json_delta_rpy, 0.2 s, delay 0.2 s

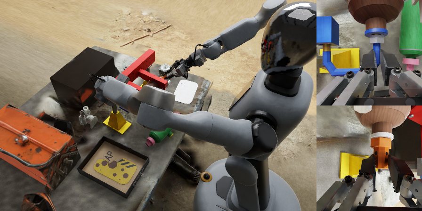R 535 -175 206, 68 45 -58, 67 -5 74, 20. L 558 106 206, -3 -47 -88, -100 8 0, 10. Camera 40 778 1189, 32 -58 -75, -87 -49 1

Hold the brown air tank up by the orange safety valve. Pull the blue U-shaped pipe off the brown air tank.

{"right": {"position": {"x": 0.6, "y": 2.7, "z": -0.3}, "grip": 0.00}, "left": {"position": {"x": 0.3, "y": 9.4, "z": -0.2}, "grip": 0.00}}
